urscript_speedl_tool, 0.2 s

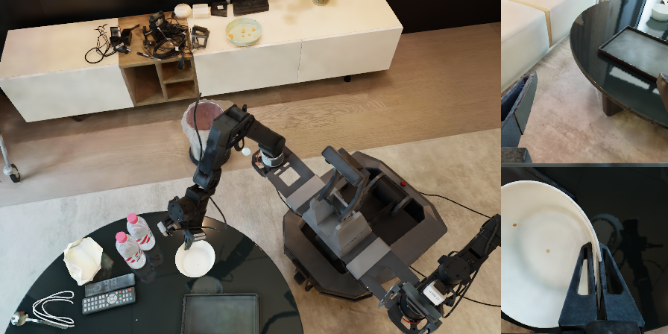R -196 1112 449, -27 83 -49, -54 29 79, 3. L 369 1003 207, -78 17 -60, -62 -5 78, 100. Camera 1278, 0 83 55, 100 0 0

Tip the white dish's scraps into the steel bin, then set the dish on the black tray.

speedl(in_tool([0.034, -0.216, 0.162, 0.27, -0.14, -0.44]), a=5) # right
rq_move(255) # right
speedl(in_tool([0.000, 0.000, 0.000, 0.00, 0.00, 0.00]), a=5) # left
rq_move(0) # left
